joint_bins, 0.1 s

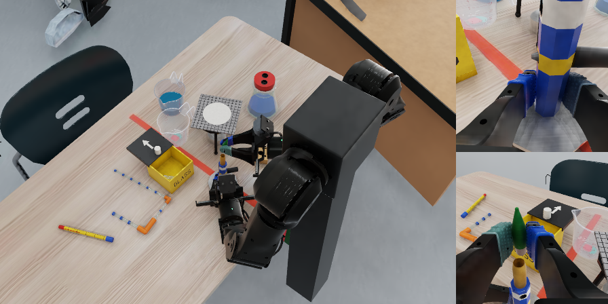R joints 4 38 -65 100 29 -22 25, 261 -11 180, 81 58 -9, 58 -82 0, 12. L joints -12 -15 59 39 -22 -4 -47, 265 -6 33, 72 -67 -20, -68 -73 0, 22. Camera -186 544 1206, 35 -44 -83, -78 -63 1

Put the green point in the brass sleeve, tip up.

127 125 128 124 127 127 130 0 128 128 128 128 128 128 128 0
